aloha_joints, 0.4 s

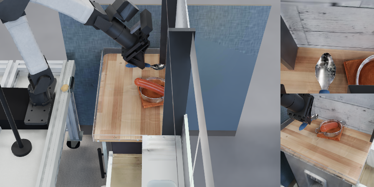R joints 26 82 43 -9 17 17, 322 114 52, 70 1 -71, 3 -100 2, 18. Camera 329 -830 881, -1 70 -72, 100 1 0
[0.449, 1.429, 0.748, -0.160, 0.296, 0.294, 0.25]

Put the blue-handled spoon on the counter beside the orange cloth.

[0.486, 1.536, 0.661, 0.058, 0.356, 0.353, 0.00]
